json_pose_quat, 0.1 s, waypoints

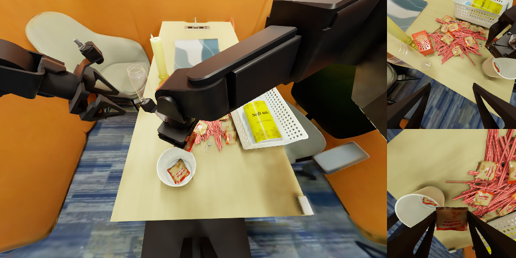R 387 50 120, 1 3 -100, 89 -45 0, 59. L 464 226 187, 29 -55 -79, -88 -47 1, 82. Base. Camera 221 24 443, 51 -2 -86, -2 -100 1
{"right": {"position": [0.387, 0.050, 0.120], "rotation": [0.010, -0.852, -0.523, -0.015], "gripper": 0.059}, "left": {"position": [0.464, 0.226, 0.187], "rotation": [0.170, 0.811, -0.485, 0.279], "gripper": 0.082}, "base": [0.000, 0.000, 0.000]}

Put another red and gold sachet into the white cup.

{"right": {"position": [0.350, 0.062, 0.121], "rotation": [0.008, -0.831, -0.556, -0.011], "gripper": 0.056}, "left": {"position": [0.463, 0.225, 0.187]}}
